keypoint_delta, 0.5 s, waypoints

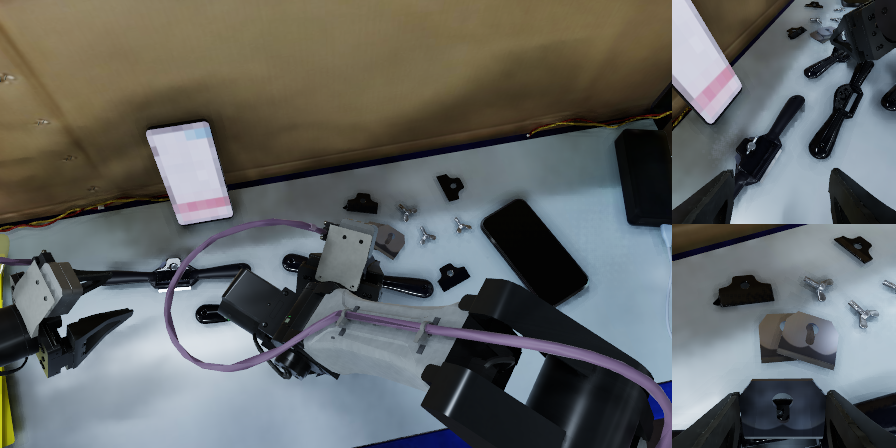R 29 702 262, 34 59 73, 93 -13 -33, 43. L -261 629 194, 74 44 51, 57 -1 -82, 49. Camera 739, 0 91 42, 100 0 0

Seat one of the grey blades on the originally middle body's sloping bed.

R494503500505500499495501502 L500500500500500500500500500
